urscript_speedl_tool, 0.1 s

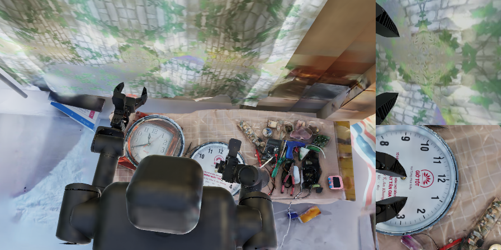R 179 1333 239, 0 98 21, 97 5 -24, 37. L -230 1197 600, 21 23 95, 98 -1 -22, 94. Camera 1420, 1 95 32, 100 -1 0

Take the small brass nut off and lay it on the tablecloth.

speedl(in_tool([-0.028, -0.048, 0.058, -0.11, -0.34, 0.12]), a=5) # right
rq_move(177) # right
speedl(in_tool([0.000, 0.000, 0.000, 0.00, 0.00, 0.00]), a=5) # left
rq_move(0) # left
